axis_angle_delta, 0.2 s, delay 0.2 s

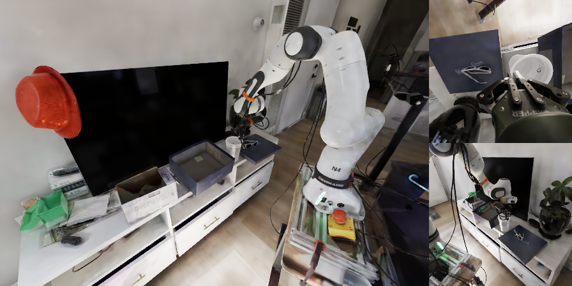R 491 -288 159, 0 -1 -100, 49 87 -1, 10. Camera 147 682 742, 42 -74 -53, -86 -51 3

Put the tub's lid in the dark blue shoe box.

position: -0.1 0.0 3.8; rotation: 0.46 0.89 0.02 0.3; gripper: 0.0
